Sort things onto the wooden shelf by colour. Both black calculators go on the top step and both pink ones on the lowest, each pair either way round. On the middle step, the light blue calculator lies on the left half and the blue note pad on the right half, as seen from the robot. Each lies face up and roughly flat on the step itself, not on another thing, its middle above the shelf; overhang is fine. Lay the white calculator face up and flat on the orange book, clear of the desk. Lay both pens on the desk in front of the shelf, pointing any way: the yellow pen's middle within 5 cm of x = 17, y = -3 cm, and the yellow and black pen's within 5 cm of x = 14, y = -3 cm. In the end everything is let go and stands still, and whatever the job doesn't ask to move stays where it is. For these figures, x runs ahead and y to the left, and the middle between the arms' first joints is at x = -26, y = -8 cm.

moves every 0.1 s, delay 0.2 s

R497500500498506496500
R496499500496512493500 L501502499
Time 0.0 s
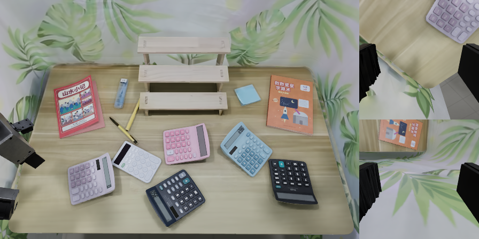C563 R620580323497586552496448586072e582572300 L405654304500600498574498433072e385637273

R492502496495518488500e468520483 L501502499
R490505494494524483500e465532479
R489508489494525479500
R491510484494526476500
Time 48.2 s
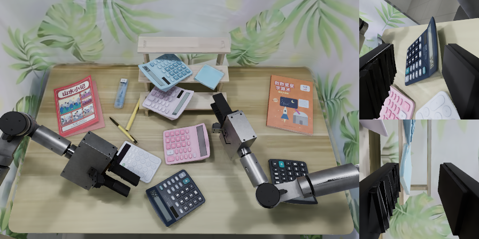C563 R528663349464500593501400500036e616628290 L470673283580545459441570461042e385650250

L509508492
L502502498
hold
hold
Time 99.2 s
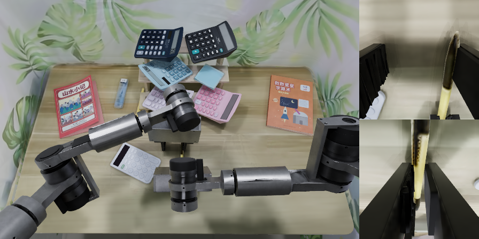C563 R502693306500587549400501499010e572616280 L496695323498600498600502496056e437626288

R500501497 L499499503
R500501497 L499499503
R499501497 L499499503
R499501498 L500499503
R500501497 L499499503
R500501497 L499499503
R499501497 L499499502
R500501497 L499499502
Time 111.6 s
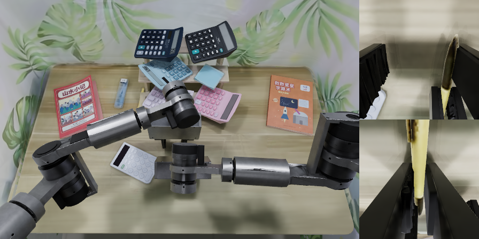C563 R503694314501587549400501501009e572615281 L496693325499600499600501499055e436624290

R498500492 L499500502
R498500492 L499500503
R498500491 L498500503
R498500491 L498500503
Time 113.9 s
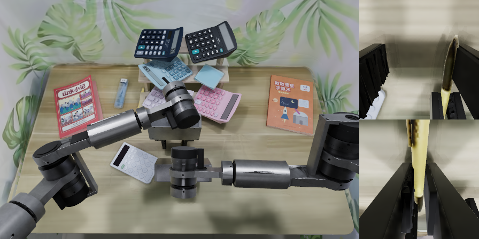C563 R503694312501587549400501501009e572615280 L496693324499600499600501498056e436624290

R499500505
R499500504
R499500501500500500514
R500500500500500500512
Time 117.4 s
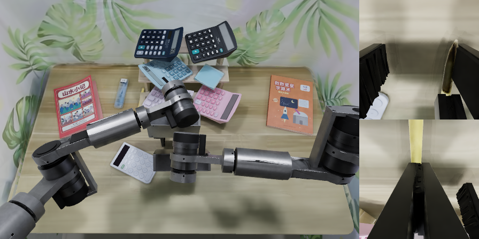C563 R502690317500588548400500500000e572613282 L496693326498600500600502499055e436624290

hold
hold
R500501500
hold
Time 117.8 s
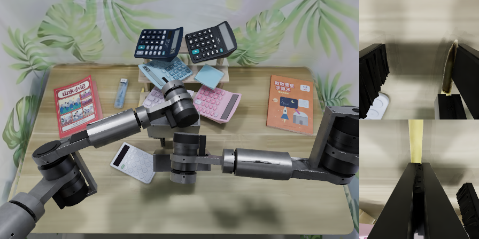C563 R502690317500588548400500499000e572613282 L495693326498600500600502499055e436624290

R500501500
R500502500
hold
hold
R500501500
R500502500
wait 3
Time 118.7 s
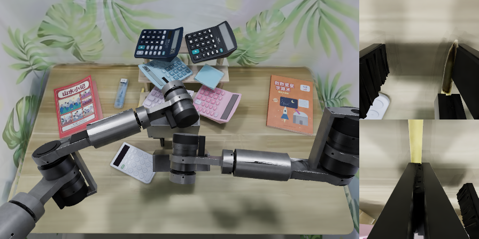C563 R502691318500587549400500499000e572613282 L495694326498600501600502500055e436624290

hold
R501502500
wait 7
R500502499
R500502499
hold
hold
hold
hold
hold
R501502499
R501502500
hold
hold
hold
hold
hold
R501501499
hold
hold
hold
R501502499
hold
hold
R501498499
R501496499
R500496499
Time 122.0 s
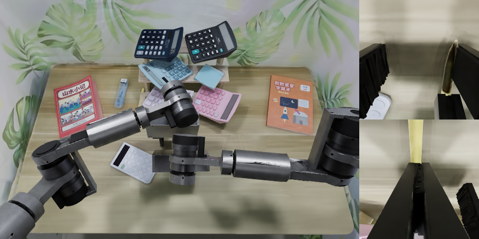C563 R501691317499587549400500499000e572613282 L494694326498600500600502500055e436624290

R500495499500501500500
R500495499500501500520
R500496499500501500520
R500496500500501500505
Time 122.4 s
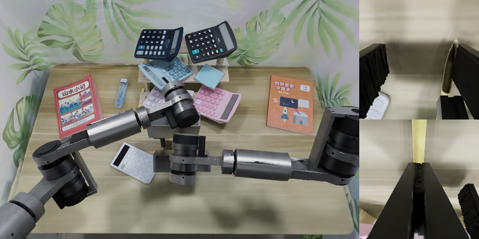C563 R502690317501588548400501500007e572613282 L495693326498600500600502499055e436624290

R500497500
R500497499
R500497499
hold
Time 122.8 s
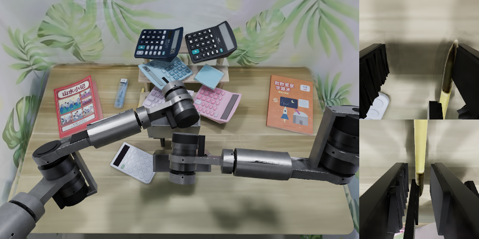C563 R503689316501588548400501501020e572612282 L495693326498600500600502499055e436624290

R500500500 L500499500
R501501499500501500500 L500498500
R501501498
L500498500e499495503
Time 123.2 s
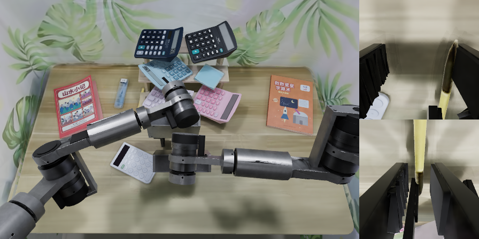C563 R503688316501588548400501501020e572612282 L495693326498600500600502499055e436623290

R499501500 L500497500e499494504
L499497501
R500501500 L500497500
L500498500
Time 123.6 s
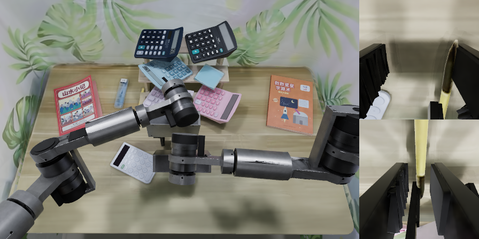C563 R503688316502588548400501502020e572612282 L495692326498600500600502499055e435622291

hold
L500498500
L500497500
L500498500
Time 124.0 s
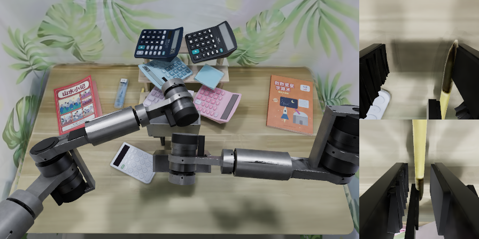C563 R503688316502588548400501502020e571612282 L495692326498600501600502499055e435622291

hold
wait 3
R500502500
R500503500
R500502500
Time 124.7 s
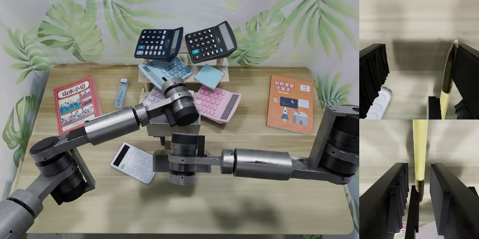C563 R503688316502588548400501502020e571612282 L495691326498600501600502498055e435622291

R500502500
R500502500
R500502500
hold
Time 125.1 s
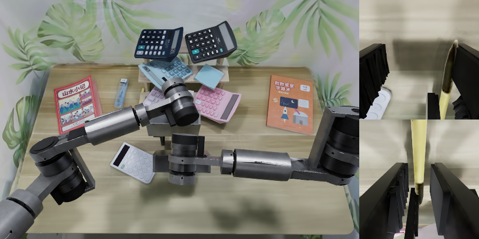C563 R503689316502588548400501502020e571612282 L495691326498600501600502498055e435622291

R500501499500500500480
R500500499500500501480
R500500500500500500492
R500500500500500500492
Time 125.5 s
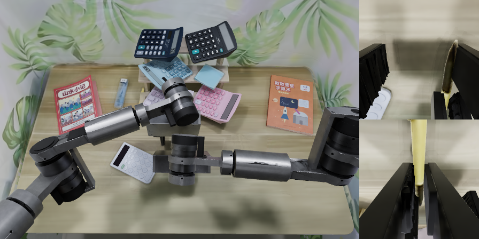C563 R502690316501588548400501502009e571613282 L495691326498600501600502499055e435622291

R499500500500500500492
hold
hold
hold
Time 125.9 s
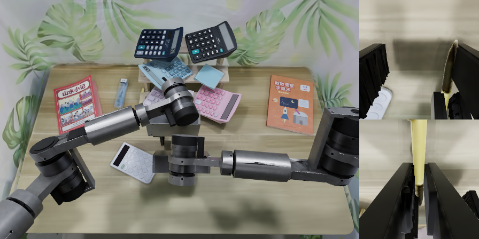C563 R502690316501588548400500502008e571613282 L495691326498600501600502498055e435622291

hold
R500500498
R500500496
R500501496498501497492
R500501496496502494492
R499500495498501497492
R498499495501500500492
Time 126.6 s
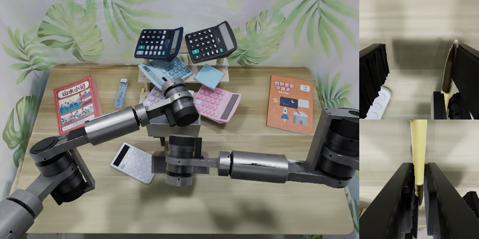C563 R503690315505588547400504503009e570612281 L495691326498600500600502498055e435622291

R500500496500500499492
R500501495497500497492
R499501494497500498492
R499500494500500500492
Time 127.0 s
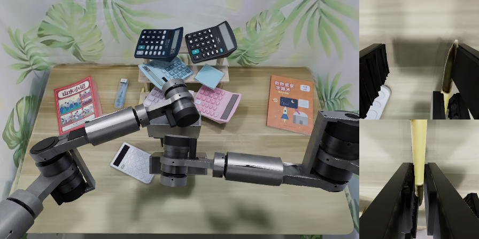C563 R503690315508588546400507503009e567611279 L496691325498600499600502497055e435622291

R500500495
R499501494499501498492
R499501494498502496492 L499499502
R498501493 L499499502
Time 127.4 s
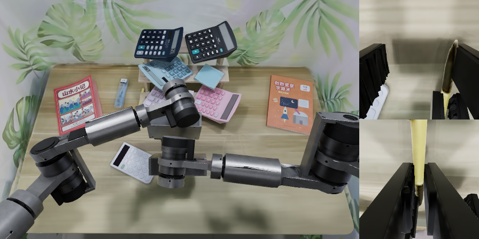C563 R503690314510588546400509504009e566611278 L496691324499600499600501497055e436622291

R498501493501499500492 L499500502
R499501493 L499500503
R499502493499501498492 L499499503
R500501493498500500492 L499499503
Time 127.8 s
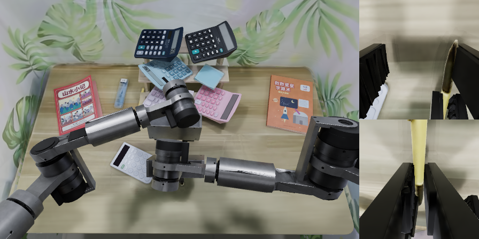C563 R503690313513587547401512505009e563610275 L496691323499600498600501496055e436622291

R499501494 L499499504
R499501496 L498499504
R499501496 L498500504
R499501496 L499500504
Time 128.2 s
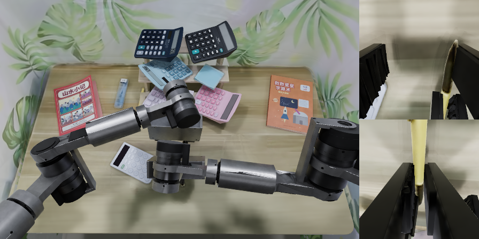C563 R504690312513587547401512505008e564611275 L497691323499600497600501496055e436622291

R499501496 L498499504
R499501496 L498499504
R499501496 L499499504
R499501496 L498499504
R499501498 L498499504
R499501500 L499500504
R499501500 L499500504
R499501500 L498499504
R499500500 L498499504
R499500500 L499499503
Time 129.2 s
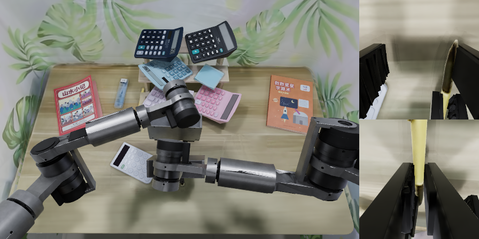C563 R503690313513588546401512505008e563611275 L496691323499600498600501496055e436622291

R500501500 L499499503
L499500503
R499501499 L499499503
R499500499 L499499503
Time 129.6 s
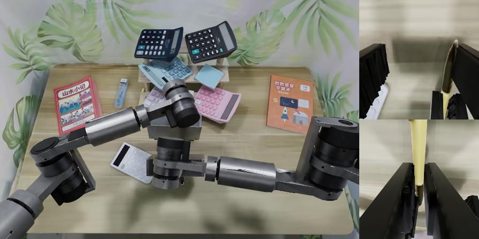C563 R503690313512588546401512504008e563611275 L496691324499600498600501497055e436622291

R500500500 L499500503
R500501500 L499500502
R499501500 L499499502
R499500501 L499499502
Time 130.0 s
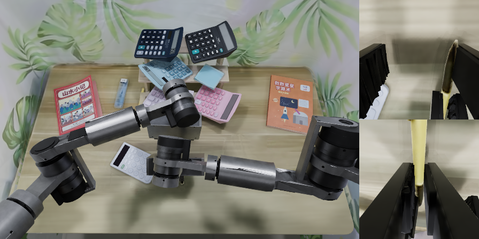C563 R503690314512588546401512504008e563610275 L496691324499600499600501497055e436622291

R500500500 L499500502
R500501500
R500501501
hold
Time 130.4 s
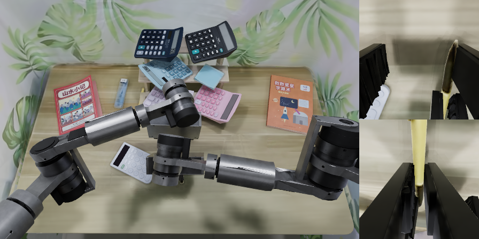C563 R503690314512588545401512504008e563610275 L496691325498600499600502497055e435622291

hold
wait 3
L501499501500499501500
hold
L501500501501498500500
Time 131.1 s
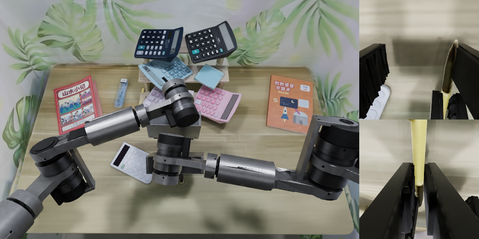C563 R503690314512588545401512504008e563610275 L496691325498600499600502497055e435622291

L501500501501497500500
L501500501500497500500
L501500500500497500500
L502499500500497500500
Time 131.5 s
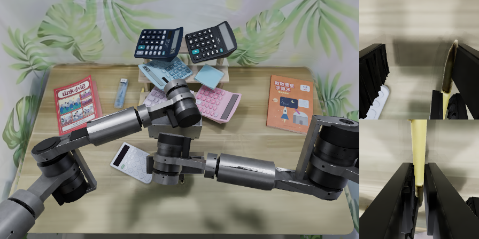C563 R503690314512588545401512503008e563610275 L496691325497600500600503498055e436622291

L502499501500497500500
L501500501501496500500
L501500500501496500500
L502499500500496500500
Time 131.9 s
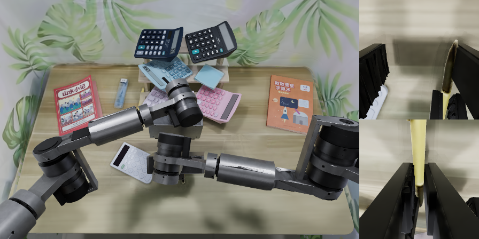C563 R504690314513588545401513503008e563610275 L496691325497600499600503500055e437621291

L502499501500496500500
L502500501500496500500
L502500500500496499500
L502499500501496499500
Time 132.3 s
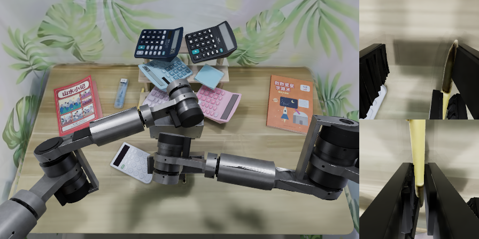C563 R504690315513588545401514503009e563610275 L496691325496600499600504501055e438622291

L501499501501495500500
L502500500500495500500
R499500498 L502500500500495500500
L502499501500495500500e500495503
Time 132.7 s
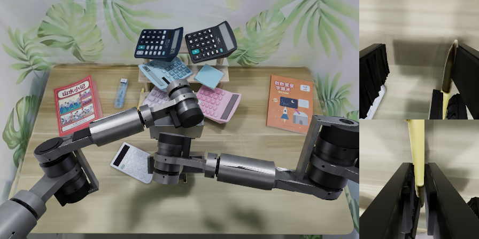C563 R504690315514588545401514503009e563610275 L497691325496600499600504503055e438622291

R498500499 L502499501500495500500e499495503
R498500499 L501499501501495500500
R499500498 L502500500501495500500
R498500498 L503499501500496499500
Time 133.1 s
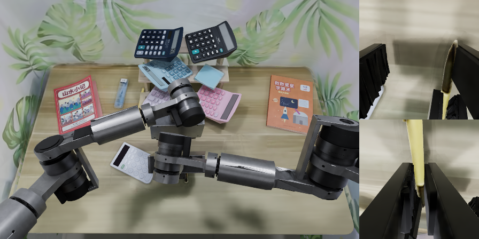C563 R505690315514588545401514503009e563610275 L497691325496600499600504507055e438620291

R498500498 L503499501500496499500
R498500498 L502500500500496500500
R498500498 L502499500500496500500
R498500498 L503499501501495500500
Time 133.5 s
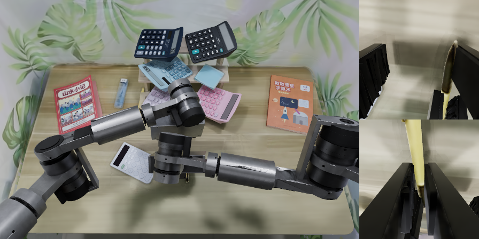C563 R505690315515588545401514504009e563610275 L497691325496600499600504509055e438620291

R498500498 L503499501501495500500
R498500499 L502499500500495499500
R497500498 L502499500500495499500
R497500498 L501500501501496500500
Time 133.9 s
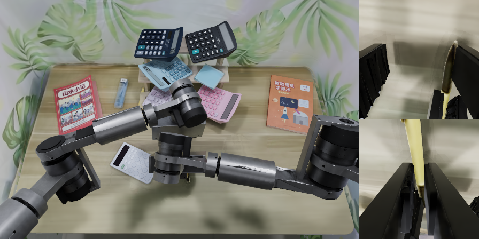C563 R505690315515588545401515504009e563610275 L497691325495600499599505509055e439620291

R498500498 L501499501501496500500
R498500498 L502499500500496499500
R497500498 L502499501500496499500
R498500498 L501499501500496500500
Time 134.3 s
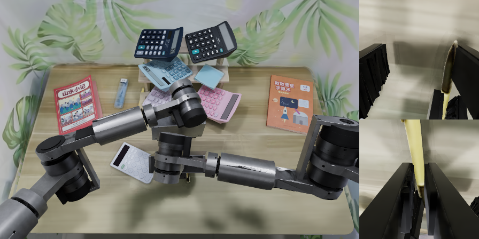C563 R505690315515588545401515504009e563610275 L497691325495600499599505510055e439620291

R498500498 L502499500500496500500
R497500498 L502499501501497499500
R497500498 L501499501501497499500
R498500498 L501500500500497500500
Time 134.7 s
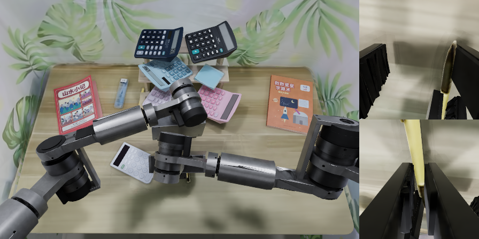C563 R505690315515588545401515504009e563610275 L497691325495600499599505511054e439620291

R498500498 L502500500500497500500
R497500498 L502499501500497499500
R497500498 L502499501500497499500
R498500498 L501499500501497500500
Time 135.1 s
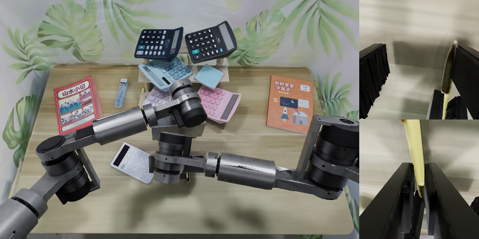C563 R505690315515588545401515504009e563610275 L497692325495600499599505511054e439620291

R498500497 L501499501501497500500
R498500498 L502499501500496499500
R497500498 L502499500500497499500
R497500498
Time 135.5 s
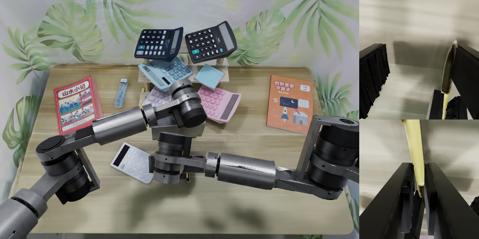C563 R505690315515588545401515504009e563610275 L497691325495600499599505511054e439620291

R498500498 L501499501500497500500
R498500497 L501499501500497500500
R498501498 L502499500501497499500
R497500498 L502500500501497499500
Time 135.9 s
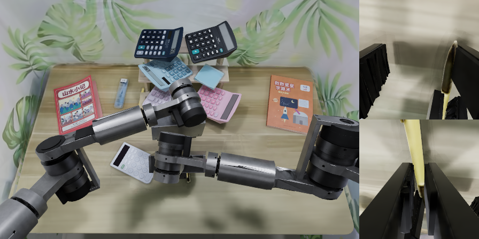C563 R505690315515588545401515504009e563610275 L497691325495600499599505511054e439620291

R497500498 L501500501500497500500
R498500498 L501499501500497500500
R498500498 L502499500500497499500
R497500498 L502499500500497499500
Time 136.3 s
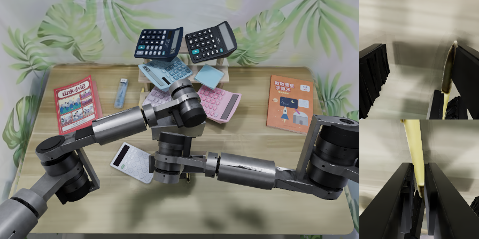C563 R505690315515588545401515504009e563610275 L497692325495600499599505511054e439620291

R497500498 L501499501500497500500
R498500498 L502499501500497500500
R498500498 L502499501501497499500
R498500498 L502499500501497499500
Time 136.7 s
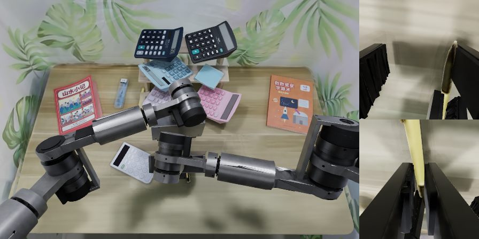C563 R505690315515588545401515504009e563610275 L497692325495600499599505511054e439620291

R497500498 L501499500500497500500
R497500498 L502499501500497500500
R498500498 L502499501500497499500
R498500498 L501499500501497499500
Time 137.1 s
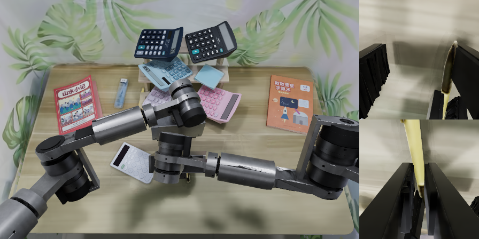C563 R505690315515588545401515504009e563610275 L497692325495600499599505511054e439620291

R497500498 L502499500501497500500
R497500498 L502499501500497500500
R498500498 L502499501500497499500
R498500498 L502499500500497499500
